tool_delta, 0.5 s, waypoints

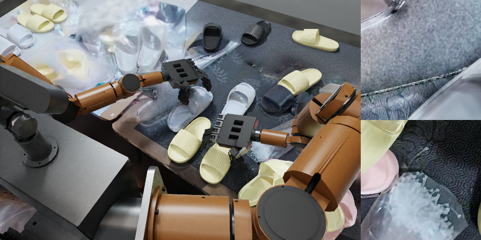R 185 975 545, 22 97 -11, 44 -19 -88, 118, tips -95 -57 162, -155 -183 142, -130 -203 138, -37 -90 42, -19 -109 35. L 47 968 844, 1 99 -17, 43 15 89, 113, tips -92 59 160, -150 179 144, -125 200 142, -37 91 43, -18 109 35. Camera 1039, 0 81 59, 100 0 0

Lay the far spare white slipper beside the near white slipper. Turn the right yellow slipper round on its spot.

R532427440495480549499t500500500i500500500m500500500r500500500l500500500 L624495441506503515499t500500500i500500500m500500500r500500500l500500500
